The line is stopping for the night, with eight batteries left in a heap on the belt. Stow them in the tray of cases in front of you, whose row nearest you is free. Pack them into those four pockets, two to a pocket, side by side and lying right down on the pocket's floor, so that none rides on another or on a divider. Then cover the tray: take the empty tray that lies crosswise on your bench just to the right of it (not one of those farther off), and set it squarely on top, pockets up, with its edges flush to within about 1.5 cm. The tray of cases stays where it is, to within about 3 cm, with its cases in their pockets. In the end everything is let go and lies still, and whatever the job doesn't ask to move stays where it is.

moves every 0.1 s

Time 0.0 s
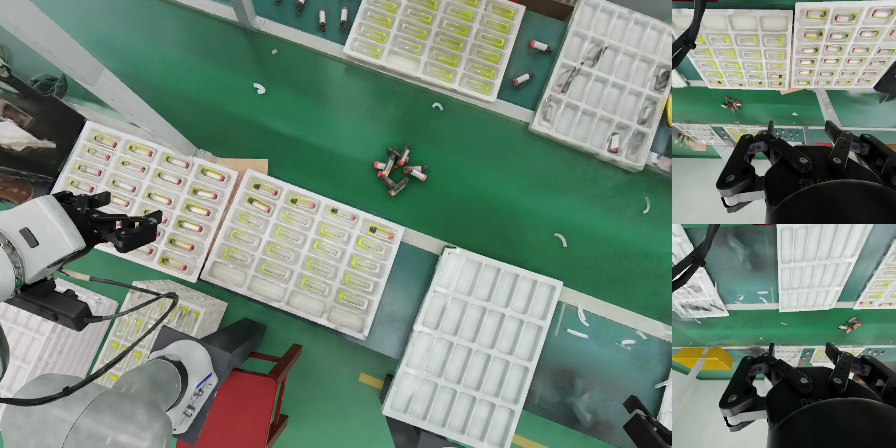C582 R615633200519587545407501538088e545593066 L420636275518588545406501534088e379593130

R494505510
R489510521499500501500
R480519540499501502500
R476523551498501502500
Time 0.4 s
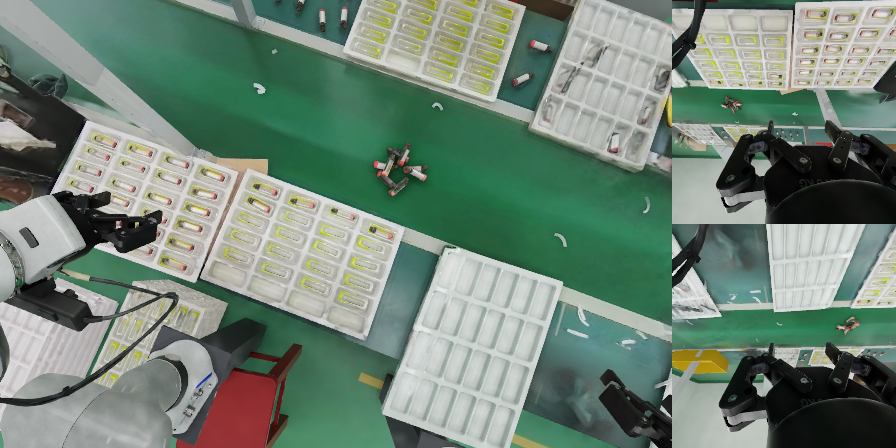C582 R609639210518588544408500538088e548586073 L420636275518588545406501534088e379593130

R471525557498501502491
R471524557497501503491
R472524557497501504487
R471524558497501504494
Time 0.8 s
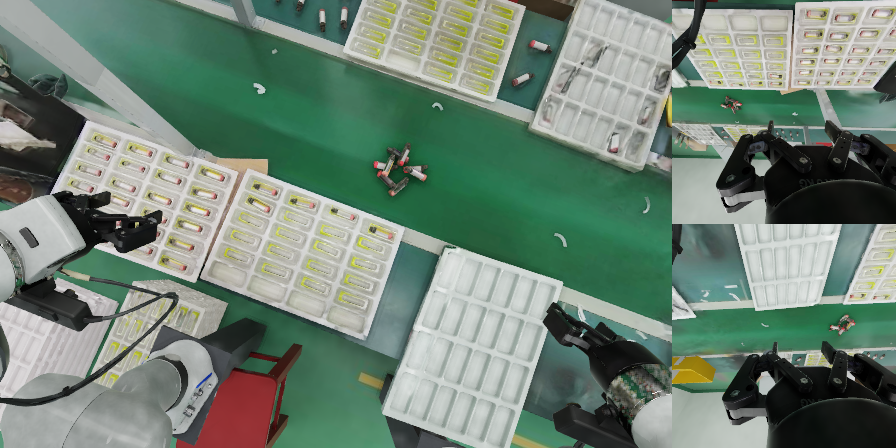C582 R597650233514591539408497539075e556572094 L420636275518588545406501534088e379593130

R471525558497501504490
R471525557497501504494
R472525557497501505490
R472525557496502504494
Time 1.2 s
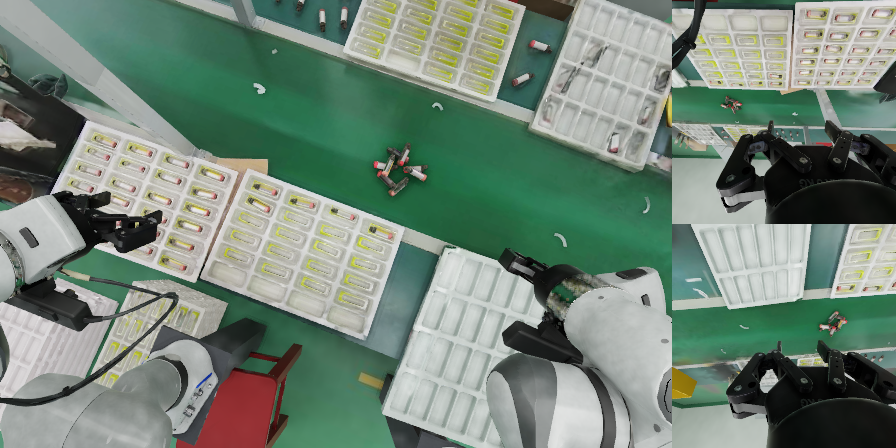C582 R584661256508593535409493541063e563566121 L420636275518588545406501534088e379593130

R472525557496502504490
R471524558496502504494
R473525557496501504490
R473525558496501504494
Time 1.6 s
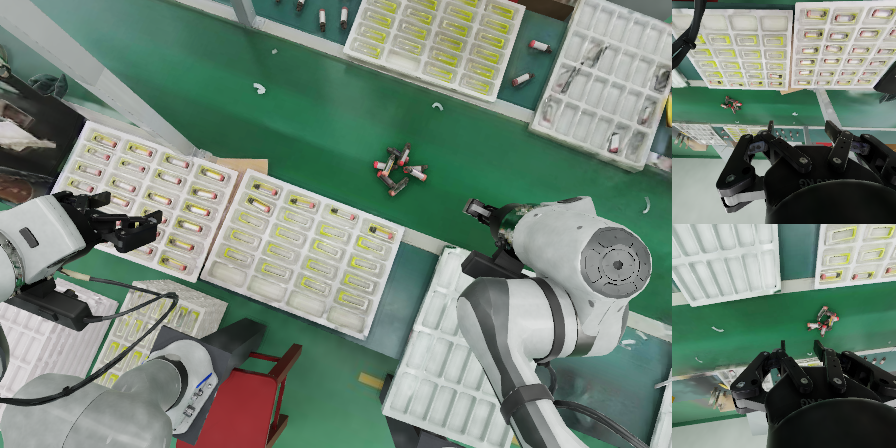C582 R572672279503595530410489543051e571570148 L420636275518588545406501534088e379593130

R471525558496501504490
R471525557496501503494
R472526556496501503490
R473528556497501503494
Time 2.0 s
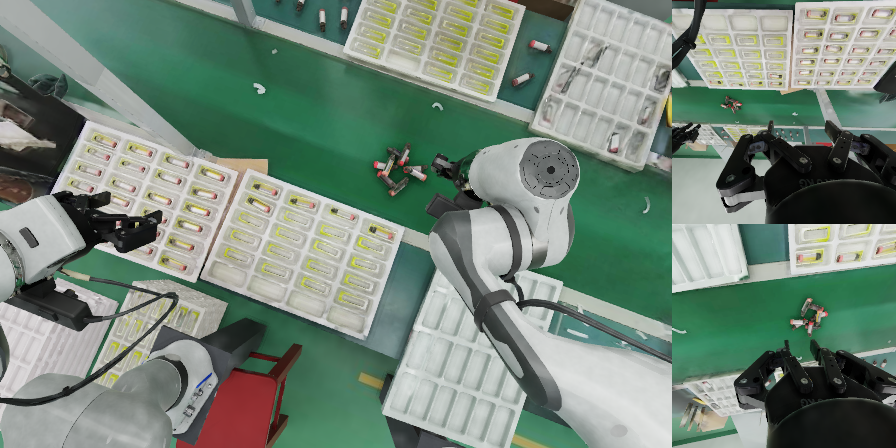C582 R559684302498597525411487545039e575584173 L420636275518588545406501534088e379593130

R475534555497501503491
R477538553497501502495
R482540543
R487539535
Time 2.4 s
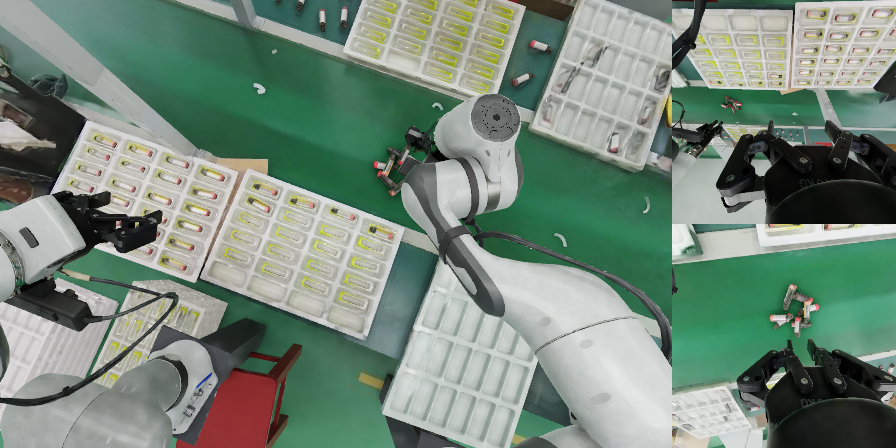C582 R551698319495598521412485546032e573603191 L420636275518588545406501534088e379593130

R494532520
R498526512
R501511505
R500502503
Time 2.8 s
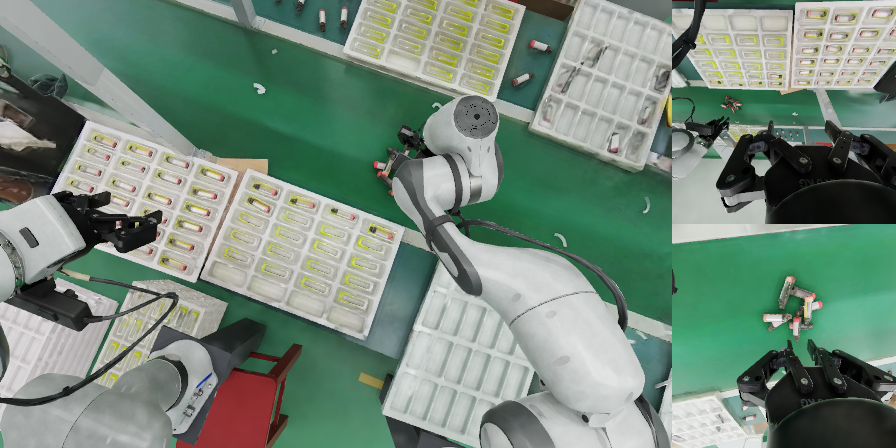C582 R549709325495598521412486546032e571613197 L420636275518588545406501534088e379593130

R500498501
hold
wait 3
R498509501
R496519501499499500500
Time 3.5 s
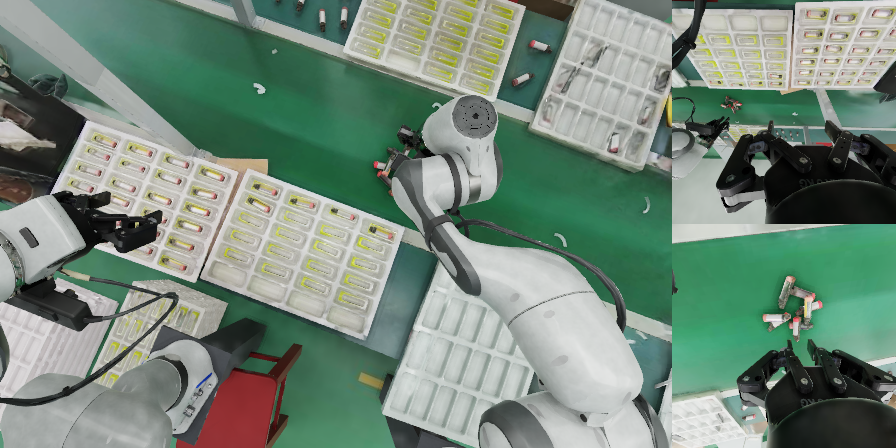C582 R549709325496598521412486546032e571614197 L420636275518588545406501534088e379593130

R494532504
R495537507500498501500
R497533508
R498527508
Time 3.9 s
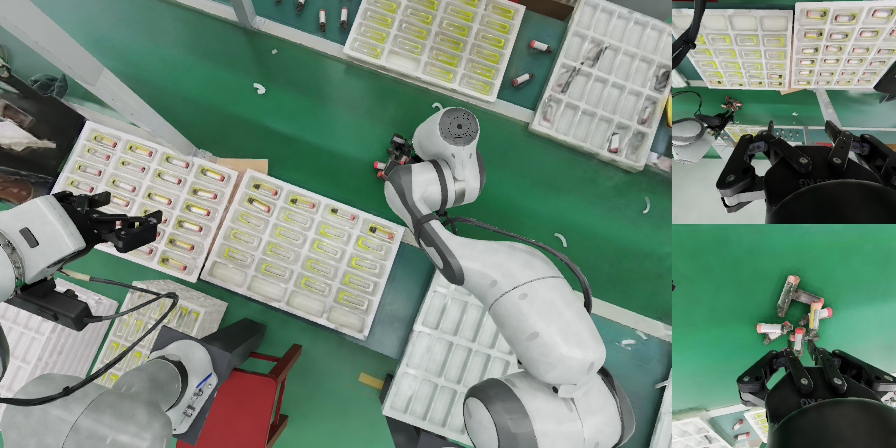C582 R547725326494598520411486544032e570624201 L420636275518588545406501534088e379593130

R499517507
R498514505
R499507504
R500503503
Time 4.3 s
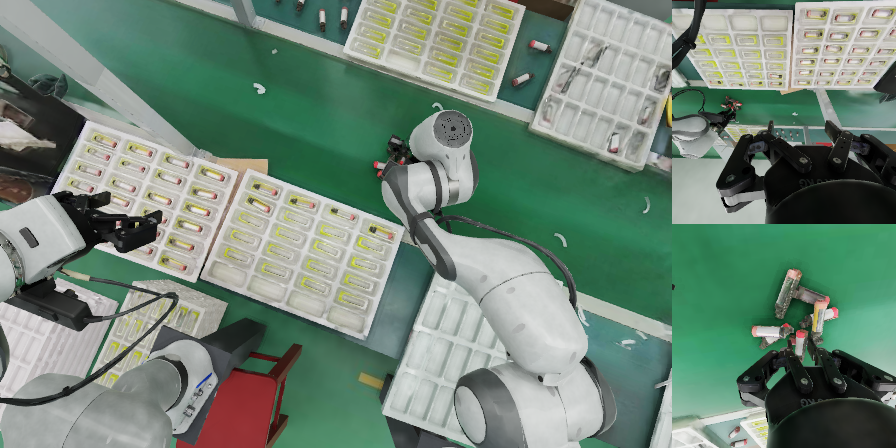C582 R546730327494598520411486544032e569629202 L420636275518588545406501534088e379593130

R500500502500500500468
R500501501500500500468
R500501501500500500471
R500501500500500500481
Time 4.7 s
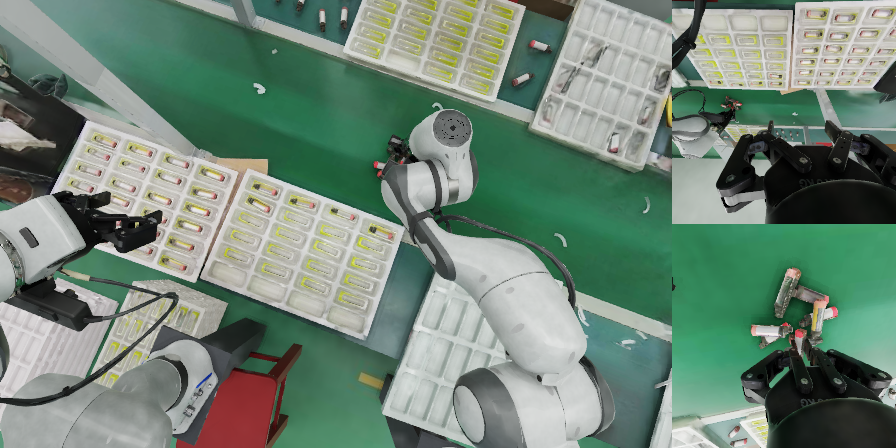C582 R546729328495598520411486544018e568629202 L420636275518588545406501534088e379593130

R500501500500500500482
R500501500500500500482
R501489498500500500482
R501478495
R498460479500495500490
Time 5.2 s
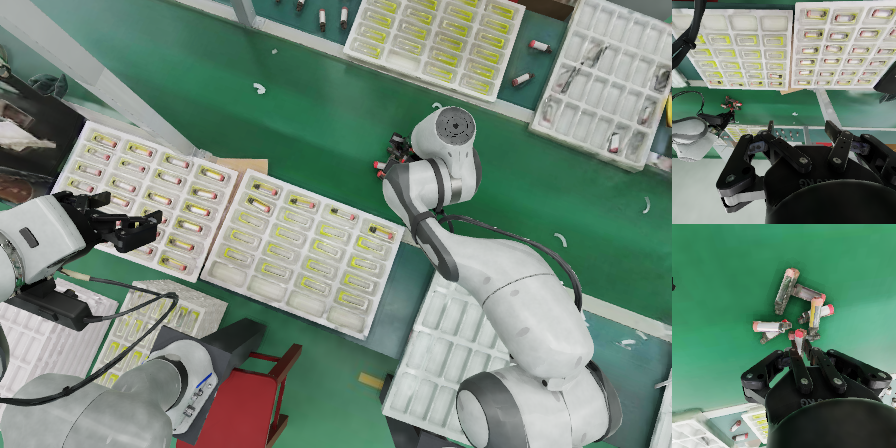C582 R547726328495598521411486544018e569627202 L420636275518588545406501534088e379593130

R493452464500491499490
R485463446501484499490
R480480436501479499490
R477497431502474499490
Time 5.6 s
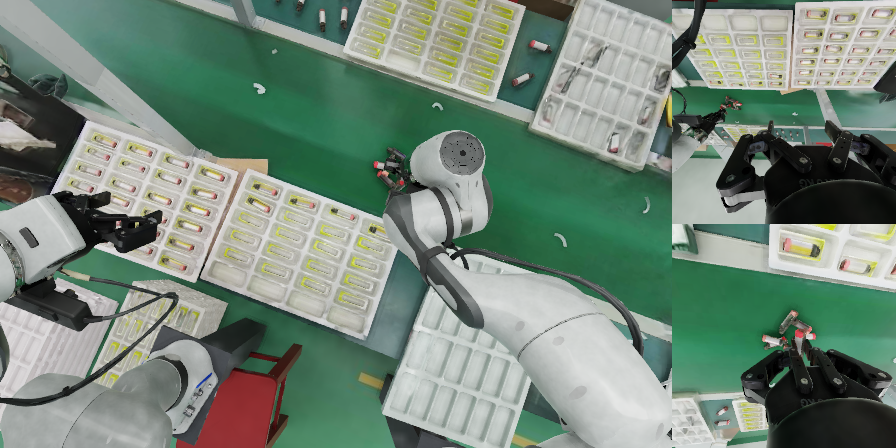C582 R541711309492598519404488523018e572601190 L420636275518588545406501534088e379593130

R478498432502471498490
R477498432502470498490
R476498432502469498490
R476499433502467498490
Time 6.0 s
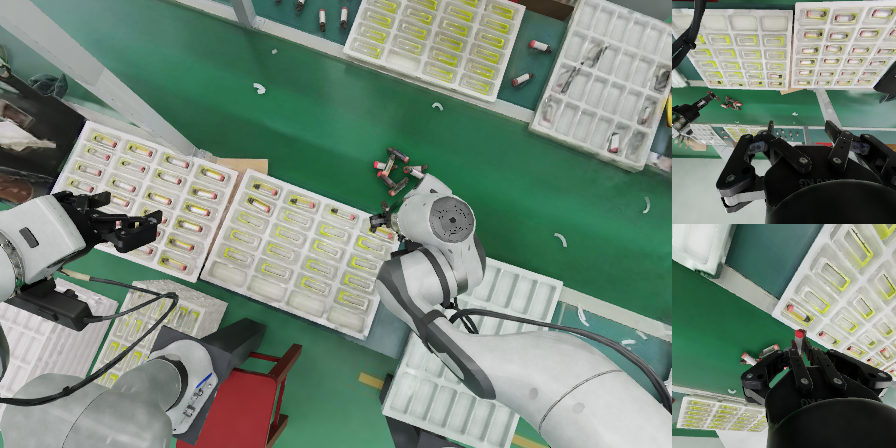C582 R531711282487598517403491478018e574586177 L420636275518588545406501534088e379593130

R477499433502466498490
R477498433502467498490
R477499432502468498490
R477499432502470498490
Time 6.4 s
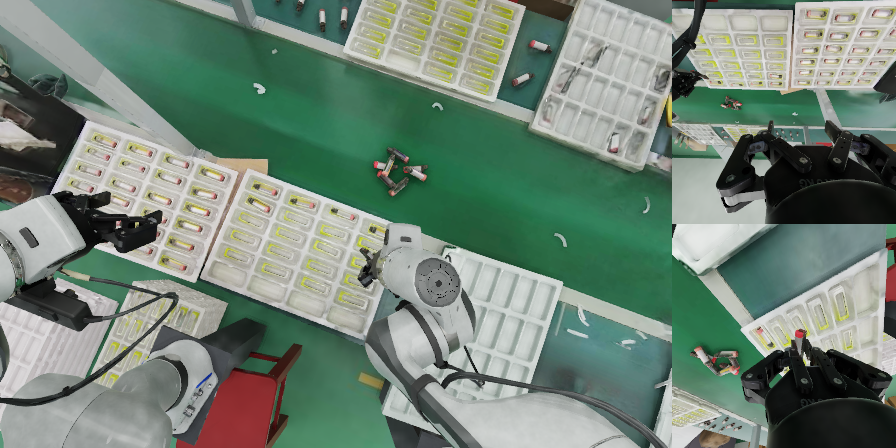C582 R520711252483598512429496430018e574576163 L420636275518588545406501534088e379593130

R477499433502471498490
R479501433501474498490
R478504433501477498490
R481512443501484499490
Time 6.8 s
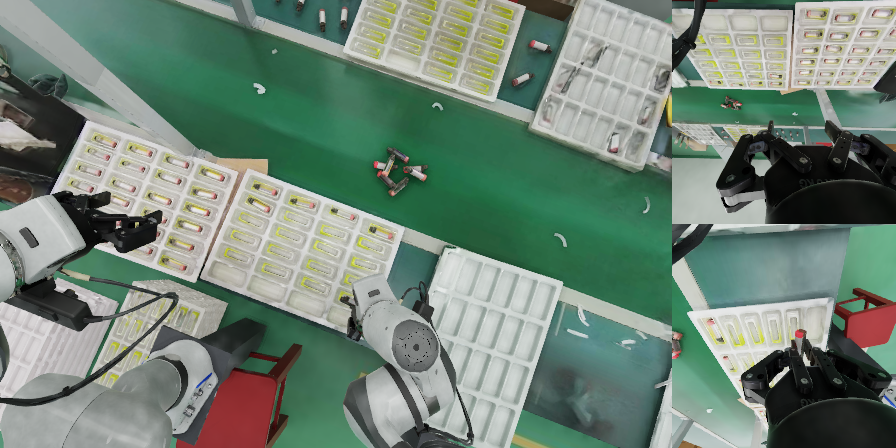C582 R510712226481598507459498409018e569571152 L420636275518588545406501534088e379593130

R486519451501490499490
R493523471501495499490
R497523486
R500515497
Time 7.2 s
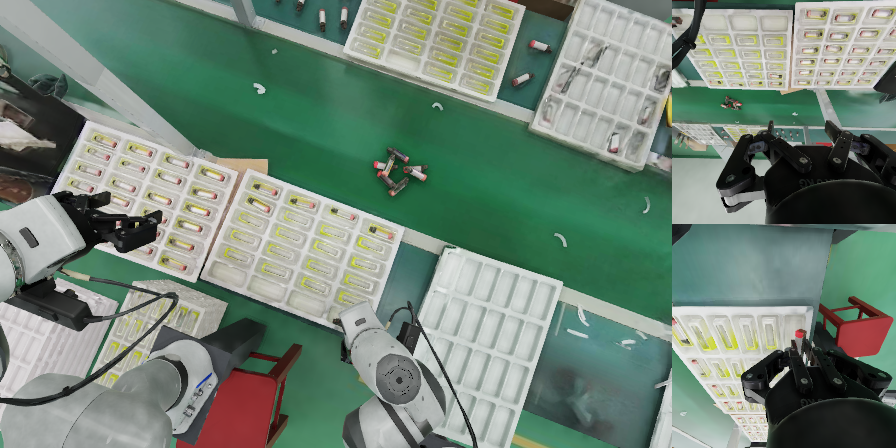C582 R506720215482598507465500406018e566571153 L420636275518588545406501534088e379593130

R501506498
R502498500
R501499497
R502500497
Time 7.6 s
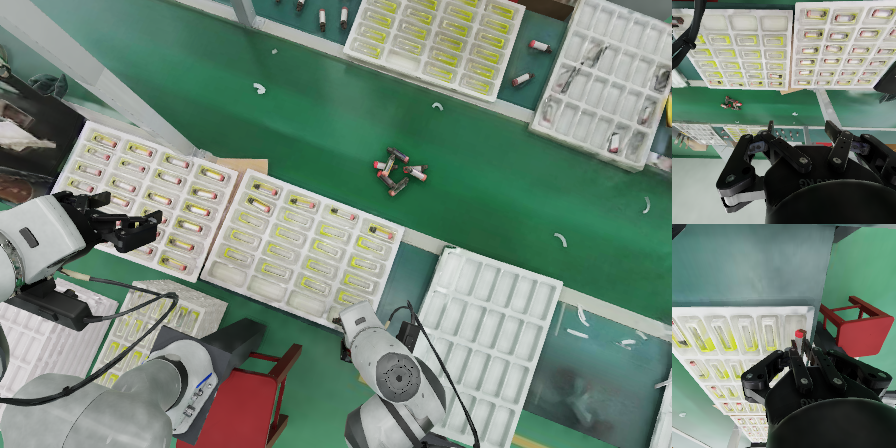C582 R506721215482598507465500406018e566572155 L420636275518588545406501534088e379593130

R502501497
R501500499
hold
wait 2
R499505499
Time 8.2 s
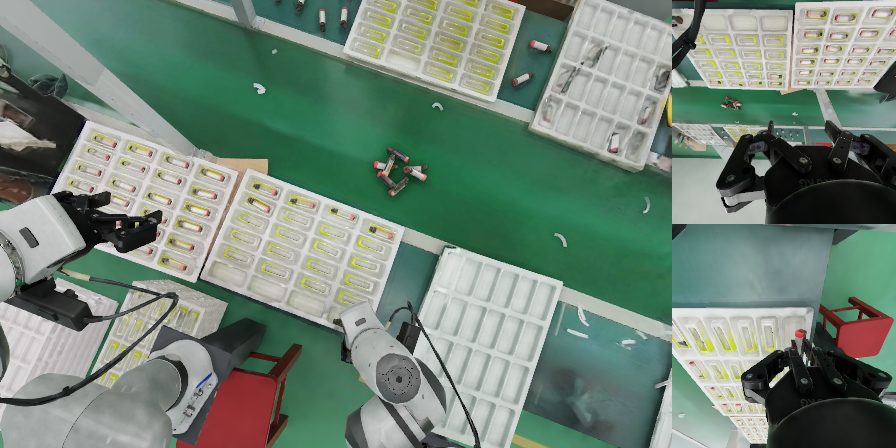C582 R507721215482598507465500406018e566572155 L420636275518588545406501534088e379593130

R497511499
R497514500
R498514501
R500508502
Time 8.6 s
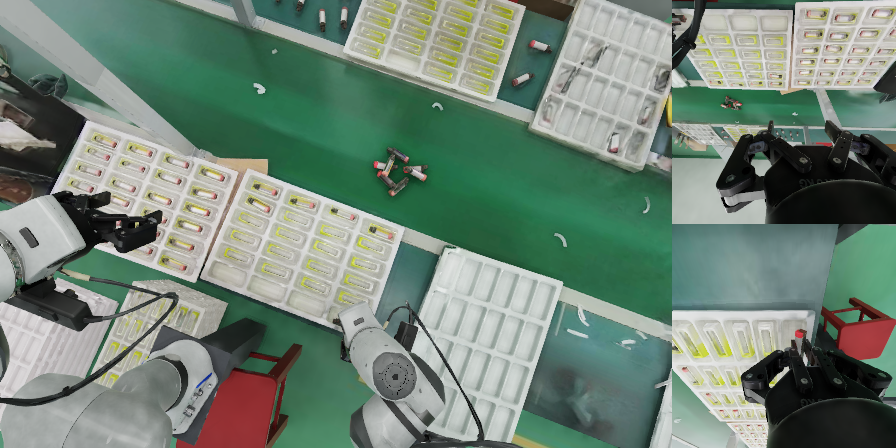C582 R506726214482598506465500406018e565574159 L420636275518588545406501534088e379593130

R498504501
R499501501500500501532
R500502501500500501532
R499503499500500501531
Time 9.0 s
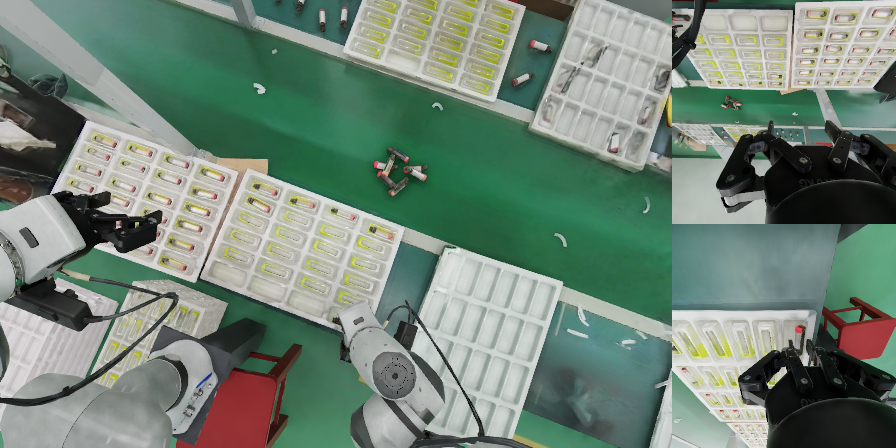C582 R506726215482598507465500406032e565574160 L420636275518588545406501534088e379593130

R498504497500500500523
R499505497500500500514
R499506498500500500505
R499507498
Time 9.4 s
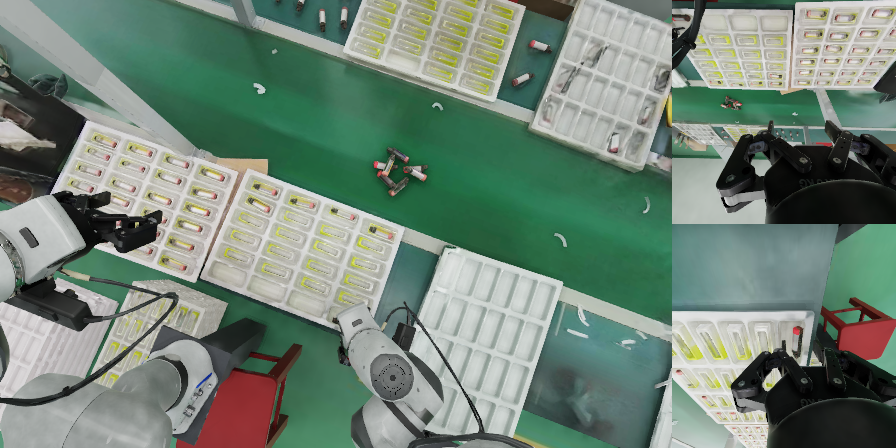C582 R505728214482598507465500406051e564575161 L420636275518588545406501534088e379593130

R499509497
R496506493
R496503489
R496501491
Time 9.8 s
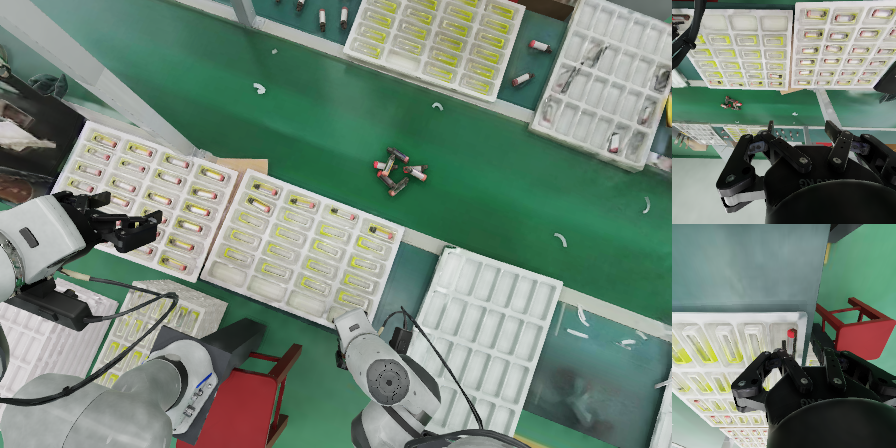C582 R504730210482598506465500406050e562576162 L420636275518588545406501534088e379593130

R499500495
R501499498
R501498498
R501485499
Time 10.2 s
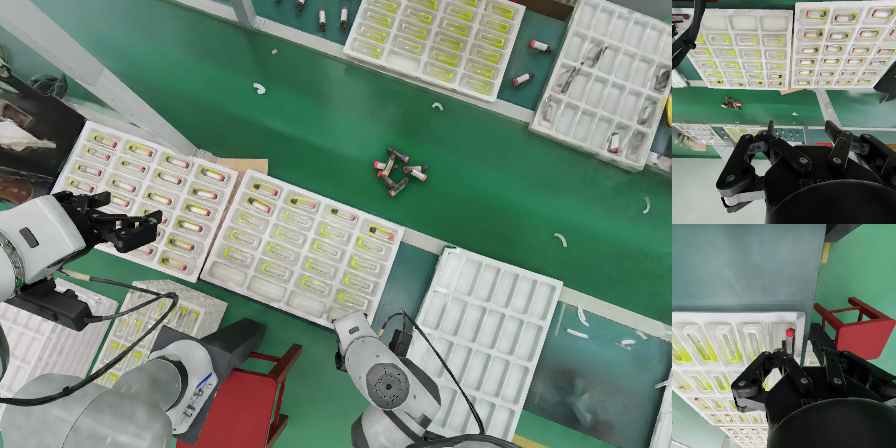C582 R503729210482598507465500406050e562575160 L420636275518588545406501534088e379593130

R501474499
R506458511499505500500
R509451521498511500500
R513456542498518501500e494489464
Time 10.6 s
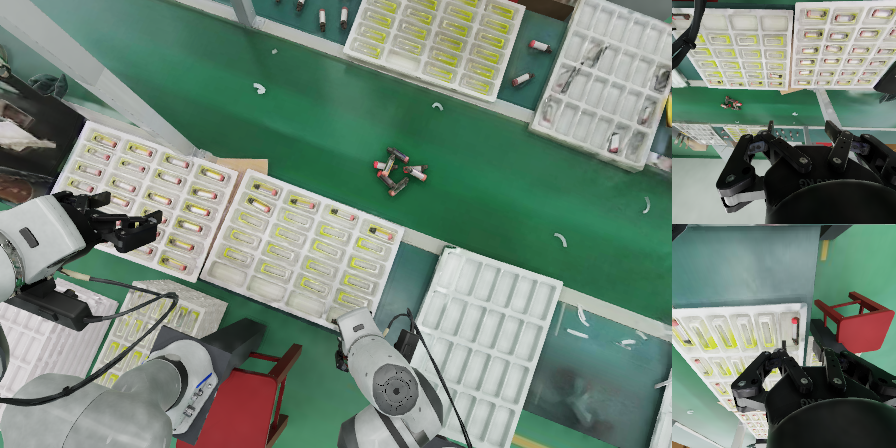C582 R505715215482598509457500410050e566570150 L420636275518588545406501534088e379593130

R519460557497525500500e501495485
R521475567496528500494
R519492565496528501494
R519506561496529502493
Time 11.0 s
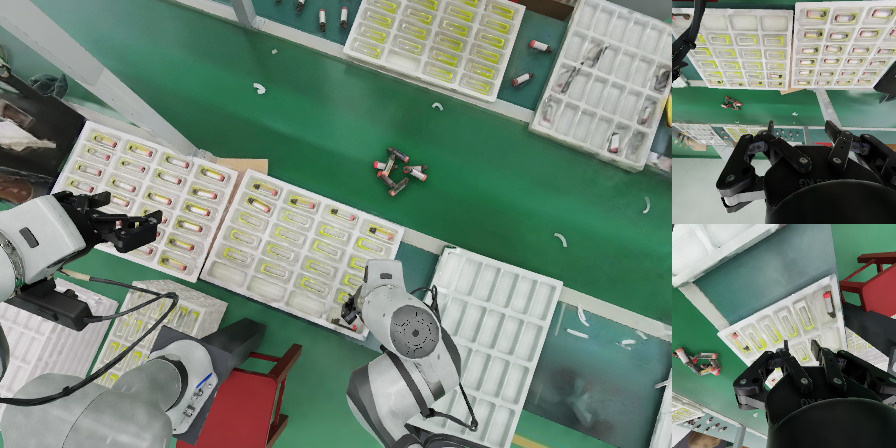C582 R514707241484598511424495435043e571572154 L420636275518588545406501534088e379593130

R520502565498530500500
R517498563498531499495
R516502561497532499500
R518504563497531500500
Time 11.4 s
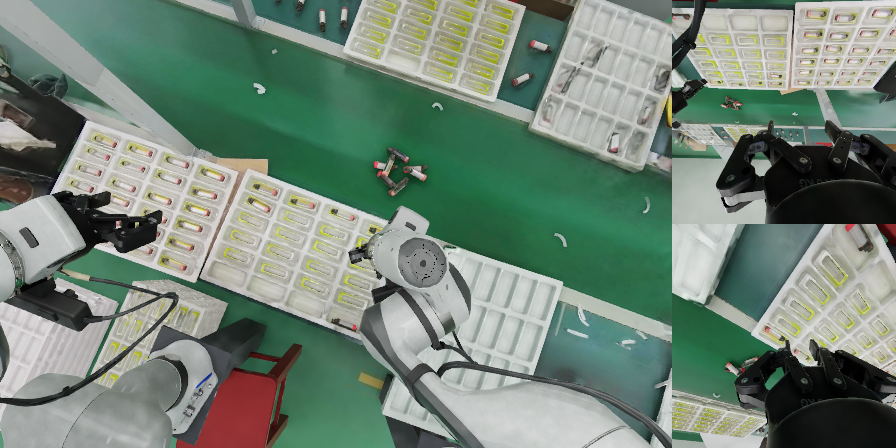C582 R520707263489598514405493471039e574579167 L420636275518588545406501534088e379593130

R519503565497531500500
R517502564497529500495
R518502563497527500495
R519502564498525500495e487536534
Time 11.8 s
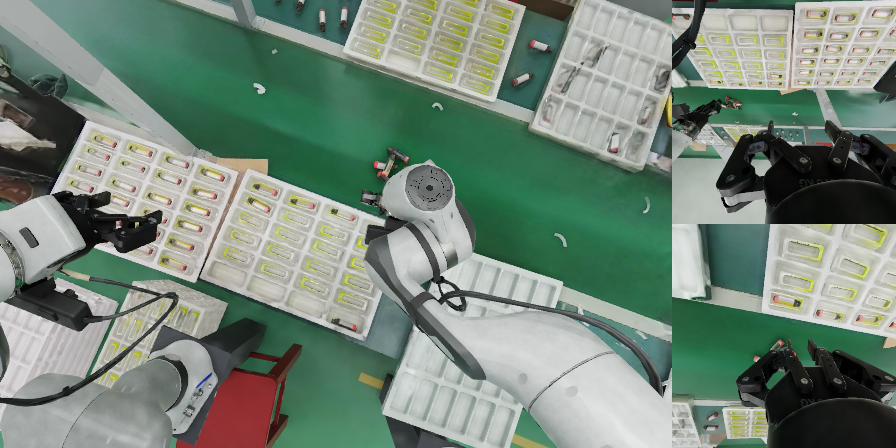C582 R530707293495599513402492520033e572593183 L420636275518588545406501534088e379593130

R518502563498523500500e485541534
R513502555498517500500
R513502549498512500500
R512502536499506500500
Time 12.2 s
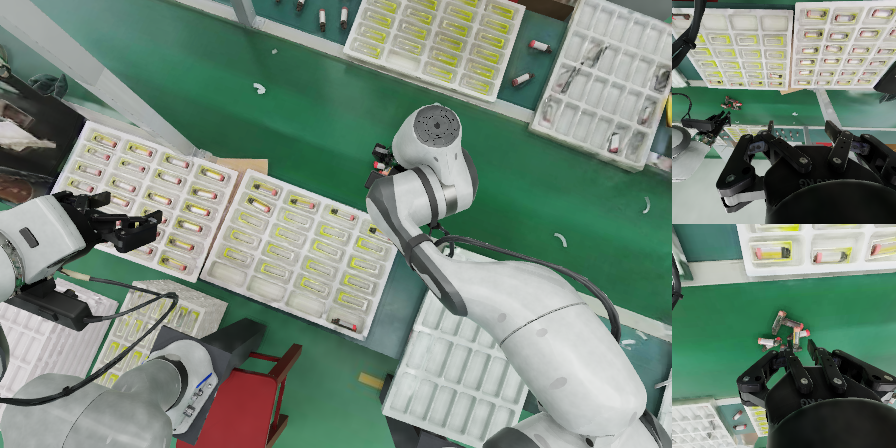C582 R536708314498599513409492542032e568608194 L420636275518588545406501534088e379593130

R507501526
R501500511
R501501504
hold
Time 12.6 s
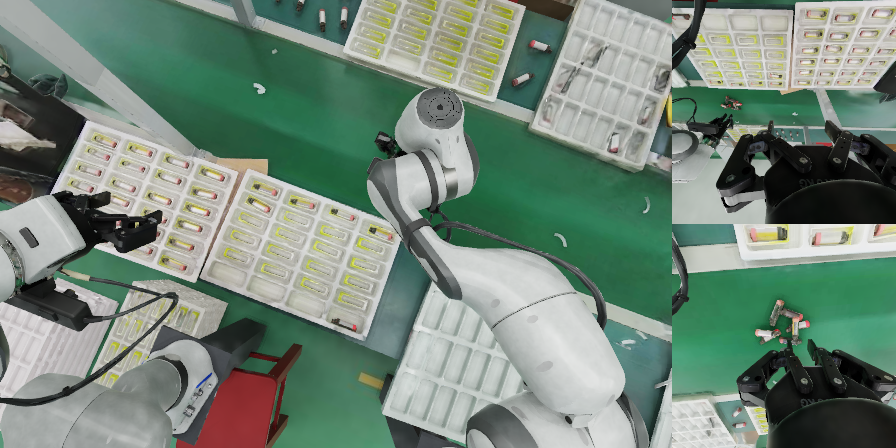C582 R537708319498599512410493542032e567615198 L420636275518588545406501534088e379593130

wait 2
R499511500
R498521500500499501500
R496535502500500502500
R496540503
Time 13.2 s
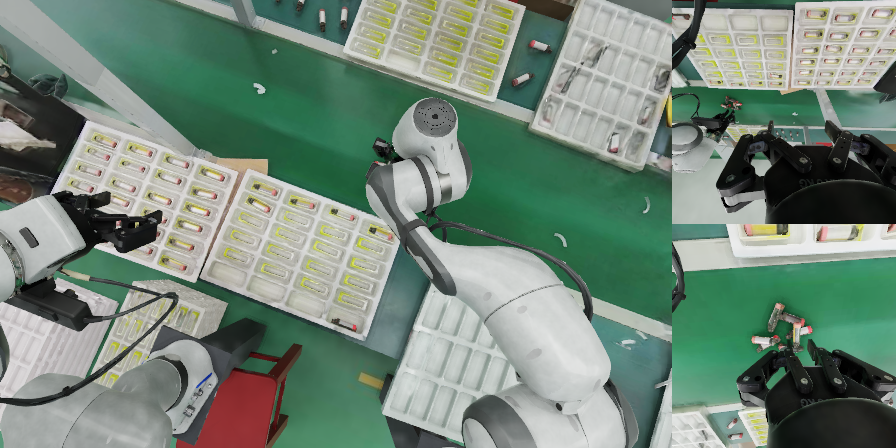C582 R536718318496599511410492542032e567619199 L420636275518588545406501534088e379593130

R497536504
R498529505
R499518504
R500514504
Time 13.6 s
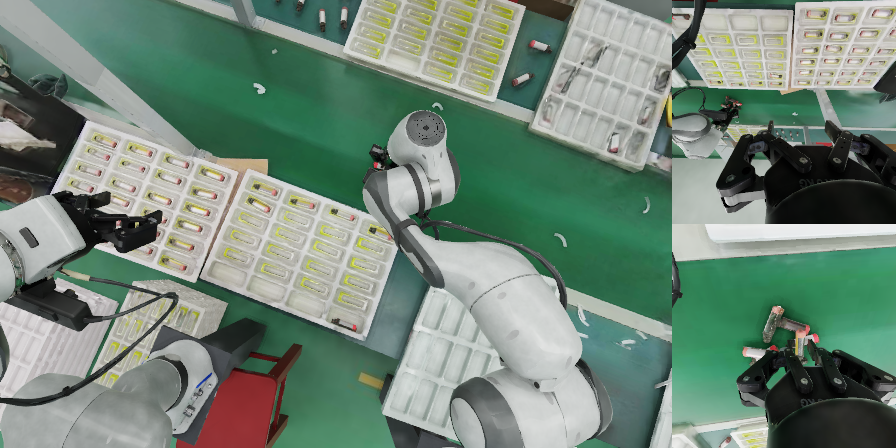C582 R535729319496599511410491542032e566626201 L420636275518588545406501534088e379593130

R500507503
R500503502
R500500501500499500468
R500500501500499500468
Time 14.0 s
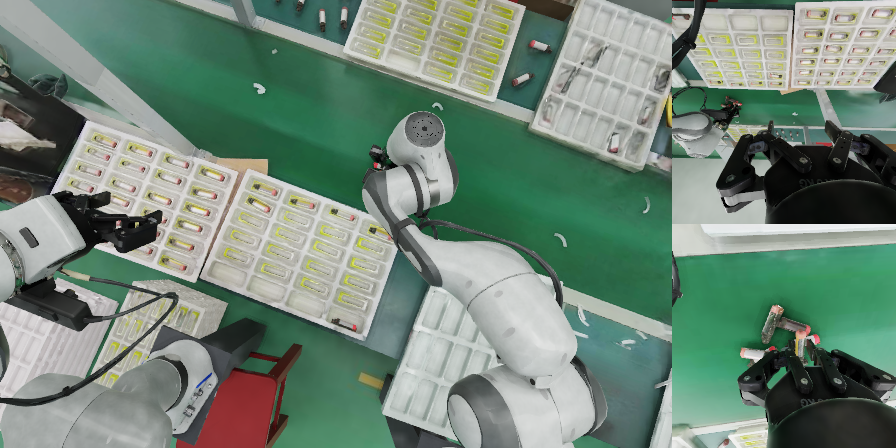C582 R535730320496599512409491542024e565627202 L420636275518588545406501534088e379593130

R500501500500500500471
R500501500500500500481
R500501500500500500486
R500501500500500500486
R501491499500500500486
R501480497
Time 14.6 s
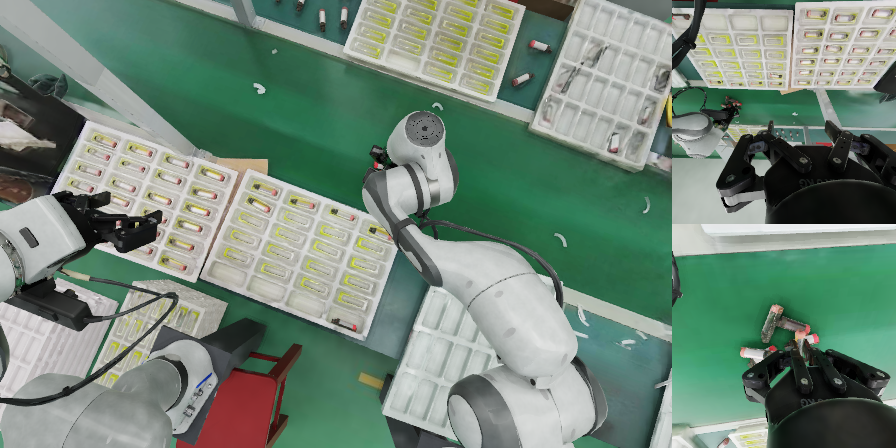C582 R535729320496599512410491542014e566625201 L420636275518588545406501534088e379593130

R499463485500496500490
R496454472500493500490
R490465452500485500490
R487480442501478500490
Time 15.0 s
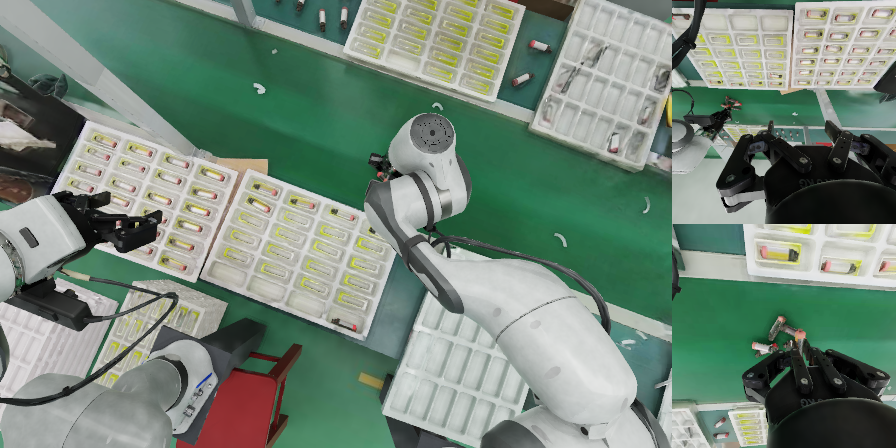C582 R532714307495599511404492526013e569607193 L420636275518588545406501534088e379593130

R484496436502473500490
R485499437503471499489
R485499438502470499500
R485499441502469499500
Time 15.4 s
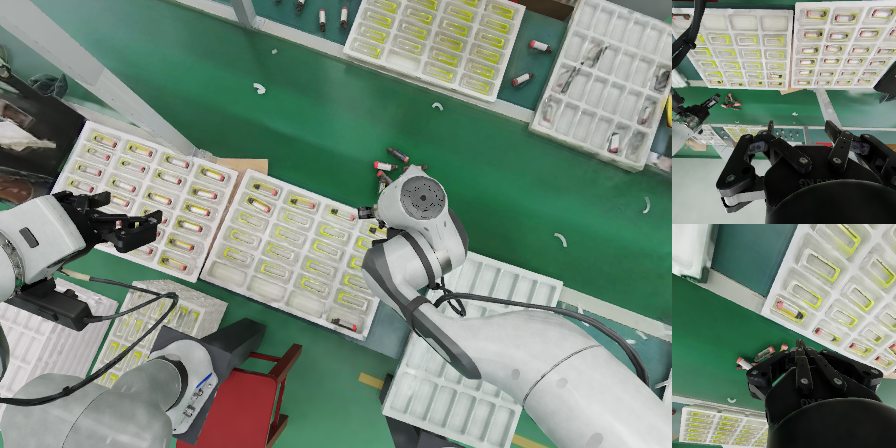C582 R525713282491599510402493481000e573592183 L420636275518588545406501534088e379593130

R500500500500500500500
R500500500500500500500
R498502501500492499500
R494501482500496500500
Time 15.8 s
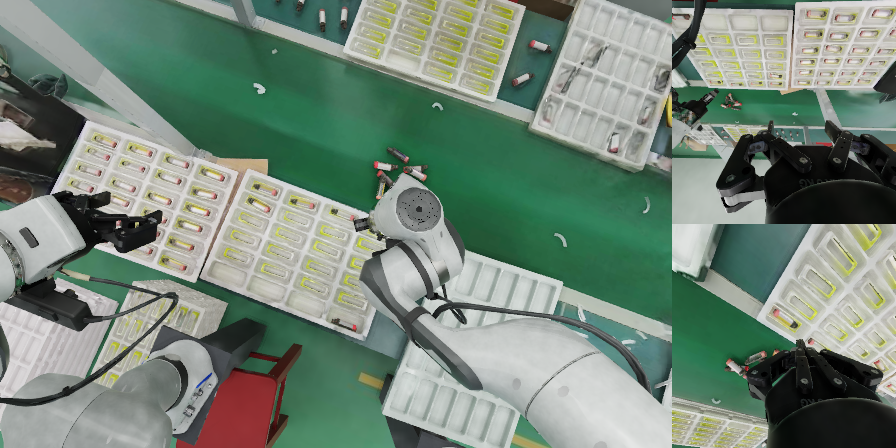C582 R523714279491599510403493475000e574590181 L420636275518588545406501534088e379593130

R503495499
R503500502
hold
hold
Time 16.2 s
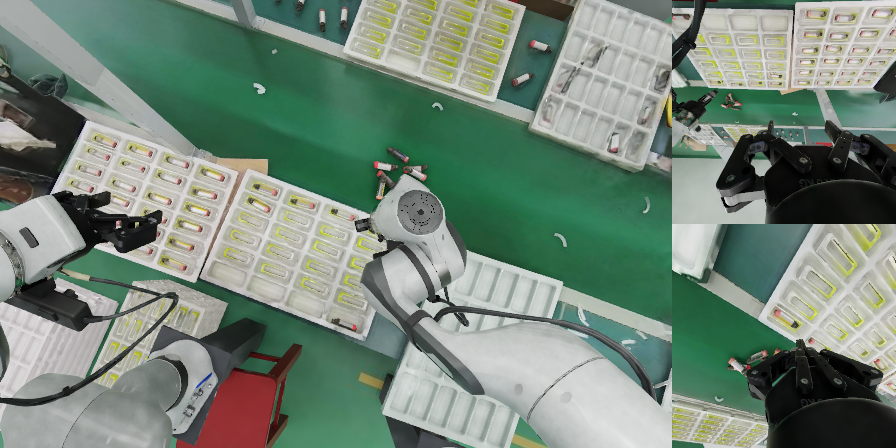C582 R523713279491599510403494476000e574589180 L420636275518588545406501534088e379593130

hold
hold
R504498511500506499514
R508496521501513498510
R510496533501522497521
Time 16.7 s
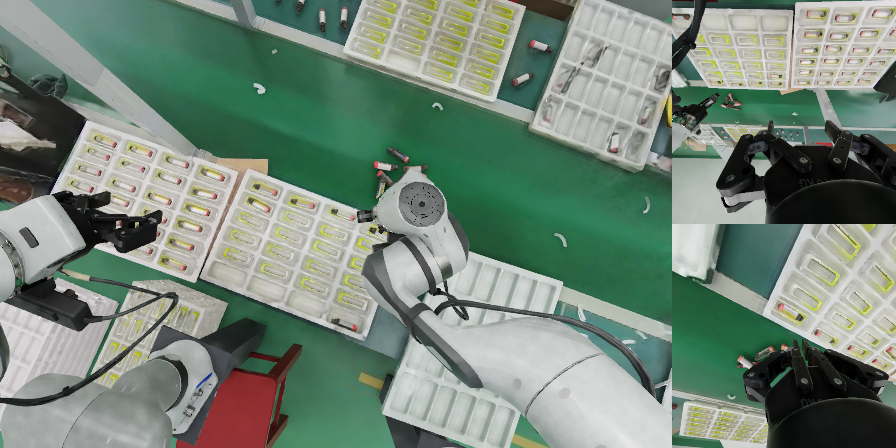C582 R526712285494599512401495490012e572591182 L420636275518588545406501534088e379593130

R511497537502528496512
R510497533501522496519
R507497525501514497510
R504499512500507499508
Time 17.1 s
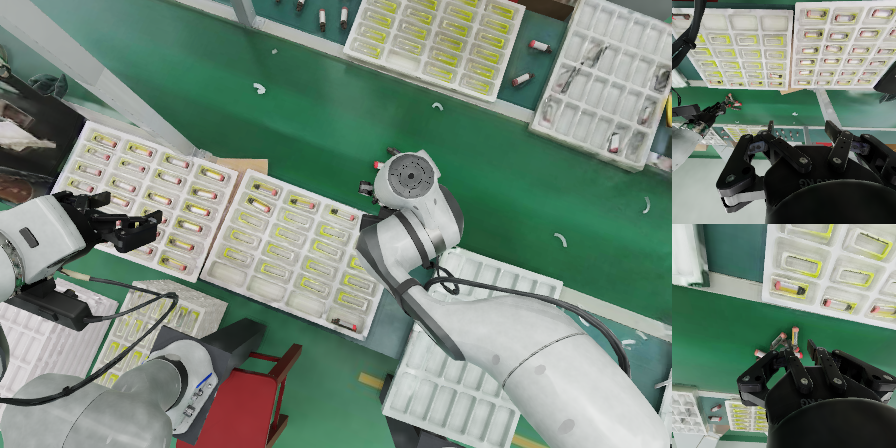C582 R529710296502599515401499516031e568595186 L420636275518588545406501534088e379593130

R502501504
R499502499
hold
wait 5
R499510501
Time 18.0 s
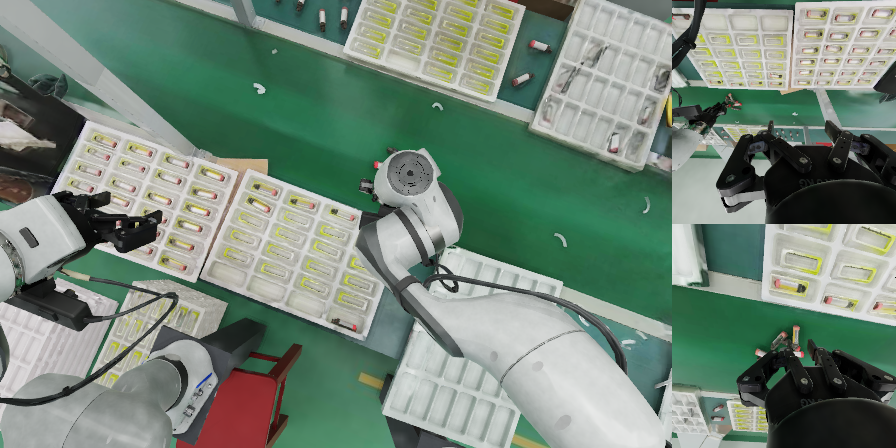C582 R530711297502599514402500518032e567597187 L420636275518588545406501534088e379593130

R498520503
R497534505499501500500
R497539507
R499535507
